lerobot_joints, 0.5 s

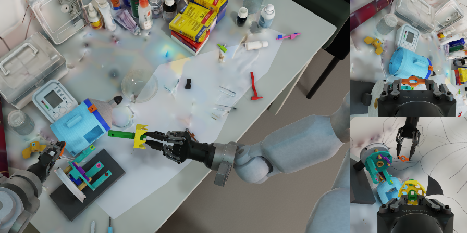R joints -9 28 -90 106 2 8 50, 458 -120 173, 79 61 -3, 39 -45 80, 22. L joints -17 -32 71 -104 -156 11 -33, 551 89 208, 44 -49 -75, 20 -77 61, 54. Camera 126 24 1280, 28 -21 -94, -59 -81 0
{"right_j1.pos": -8.9, "right_j2.pos": 28.1, "right_j3.pos": -89.6, "right_j4.pos": 106.3, "right_j5.pos": 1.9, "right_j6.pos": 7.7, "right_j7.pos": 50.3, "right_grip.pos": 21, "left_j1.pos": -16.7, "left_j2.pos": -32.0, "left_j3.pos": 71.1, "left_j4.pos": -103.9, "left_j5.pos": -156.3, "left_j6.pos": 10.8, "left_j7.pos": -33.2, "left_grip.pos": 53}

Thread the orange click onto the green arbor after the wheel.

{"right_j1.pos": -9.0, "right_j2.pos": 27.1, "right_j3.pos": -87.9, "right_j4.pos": 101.6, "right_j5.pos": -7.0, "right_j6.pos": 16.2, "right_j7.pos": 49.8, "right_grip.pos": 0, "left_j1.pos": 4.3, "left_j2.pos": -33.5, "left_j3.pos": 57.0, "left_j4.pos": -105.3, "left_j5.pos": -165.8, "left_j6.pos": 5.0, "left_j7.pos": -17.8, "left_grip.pos": 13}
